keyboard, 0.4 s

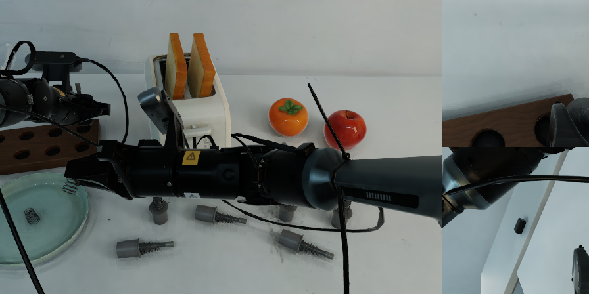R -164 333 312, -98 16 15, 21 90 39, 14. L -257 435 565, 1 67 75, 100 0 -1, 26. Camera 507, 1 68 73, 100 -2 0

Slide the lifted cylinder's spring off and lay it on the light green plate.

R> x4 L> r1 s1 x26
